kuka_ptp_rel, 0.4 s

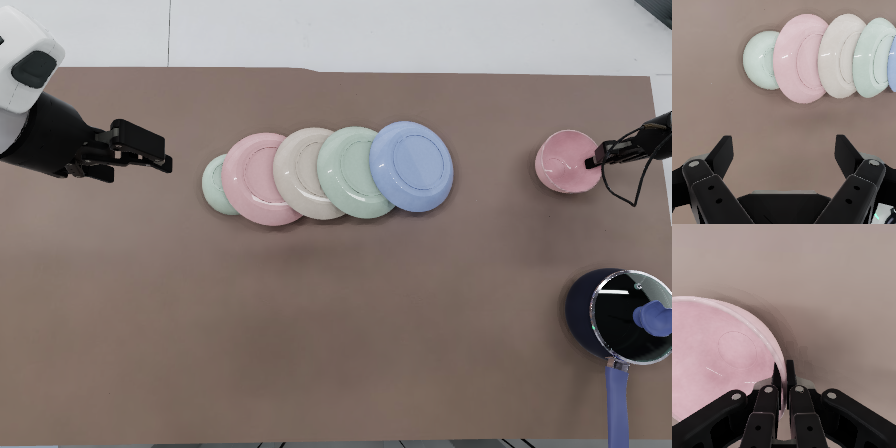R joints -31 46 21 -70 -2 109 -17, 715 -550 41, -3 24 -97, 8 -97 -25, 7. L joints -36 10 27 -88 -20 99 -8, 606 253 292, 1 -26 -96, 7 -96 26, 88. Camera 459 6 755, 17 -2 -99, 0 -100 2

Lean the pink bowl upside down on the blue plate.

R: PTP_REL {A1 0.13, A2 0.20, A3 -0.05, A4 0.42, A5 0.00, A6 -0.24, A7 0.04}
R: GRIP(0.0)
